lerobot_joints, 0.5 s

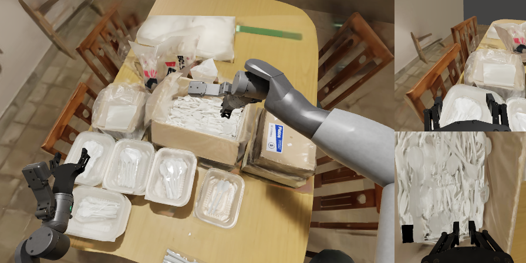R joints 85 46 -97 -73 28 47 43, 579 -298 157, 35 2 -94, 83 -47 30, 15. L joints -1 8 0 -103 -8 29 -7, 574 209 176, 95 -16 -25, -16 -99 2, 72. Camera 251 -87 803, 39 -14 -91, -33 -94 0
{"right_j1.pos": 85.2, "right_j2.pos": 46.5, "right_j3.pos": -97.4, "right_j4.pos": -72.7, "right_j5.pos": 28.5, "right_j6.pos": 47.1, "right_j7.pos": 43.3, "right_grip.pos": 21, "left_j1.pos": -1.3, "left_j2.pos": 7.8, "left_j3.pos": 0.2, "left_j4.pos": -102.5, "left_j5.pos": -8.0, "left_j6.pos": 28.6, "left_j7.pos": -6.9, "left_grip.pos": 100}

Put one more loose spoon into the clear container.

{"right_j1.pos": 80.2, "right_j2.pos": 41.3, "right_j3.pos": -94.9, "right_j4.pos": -62.2, "right_j5.pos": 30.5, "right_j6.pos": 46.8, "right_j7.pos": 38.0, "right_grip.pos": 21, "left_j1.pos": -1.3, "left_j2.pos": 7.8, "left_j3.pos": 0.2, "left_j4.pos": -102.5, "left_j5.pos": -8.0, "left_j6.pos": 28.6, "left_j7.pos": -6.9, "left_grip.pos": 100}
